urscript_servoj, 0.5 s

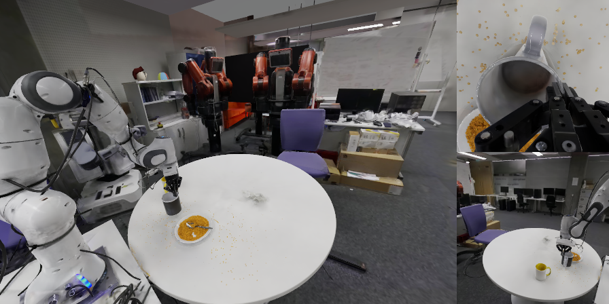R joints 24 11 -11 -144 6 154 77, 454 93 113, -2 0 -100, 94 33 -2, 5. Camera 129 -691 696, 64 65 -41, 69 -72 -8
servoj([0.4109, 0.1926, -0.1964, -2.5076, 0.1057, 2.6831, 1.3492])
rq_move(240)

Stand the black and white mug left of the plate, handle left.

servoj([0.4193, 0.2597, -0.2055, -2.4804, 0.1236, 2.7461, 1.4112])
rq_move(255)
